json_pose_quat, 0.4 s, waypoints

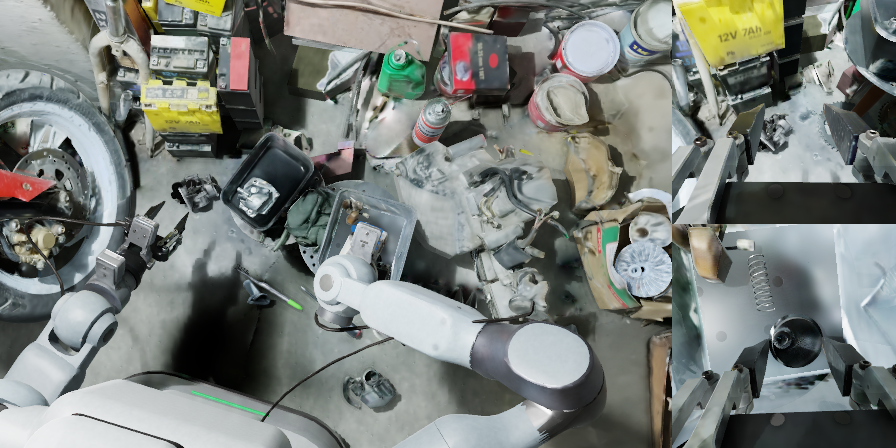R 381 -181 261, 23 -11 -97, -9 -99 9, 48. L 367 209 278, 79 -12 -61, -14 -99 2, 51. Camera 256 -147 1624, 13 3 -99, 29 -96 0
{"right": {"position": [0.381, -0.181, 0.261], "rotation": [0.048, 0.991, -0.040, 0.120], "gripper": 0.048}, "left": {"position": [0.367, 0.209, 0.278], "rotation": [0.038, 0.894, -0.059, 0.442], "gripper": 0.051}}

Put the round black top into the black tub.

{"right": {"position": [0.386, -0.178, 0.321], "rotation": [0.049, 0.991, -0.038, 0.122], "gripper": 0.004}, "left": {"rotation": [0.038, 0.894, -0.060, 0.443], "gripper": 0.050}}
